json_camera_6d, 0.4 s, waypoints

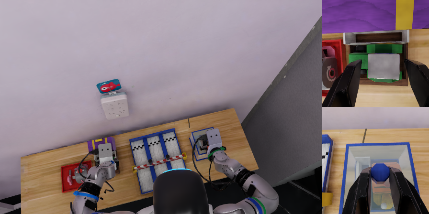R 191 135 1116, -18 -39 91, 97 -22 9, 20. L -219 228 1109, -19 1 98, 98 -11 19, 53. Camera 1159, -1 -44 -90
{"right": {"position": [0.191, 0.135, 1.116], "rotation": [-0.167, -0.895, -0.414, 0.970, -0.225, 0.094], "gripper": 0.020}, "left": {"position": [-0.219, 0.228, 1.109], "rotation": [-0.113, -0.994, -0.014, 0.976, -0.113, 0.187], "gripper": 0.053}}

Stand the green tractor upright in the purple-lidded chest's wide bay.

{"right": {"position": [0.190, 0.136, 1.116], "rotation": [-0.168, -0.897, -0.408, 0.970, -0.225, 0.094], "gripper": 0.039}, "left": {"position": [-0.219, 0.228, 1.109], "rotation": [-0.113, -0.993, -0.014, 0.976, -0.114, 0.187], "gripper": 0.053}}
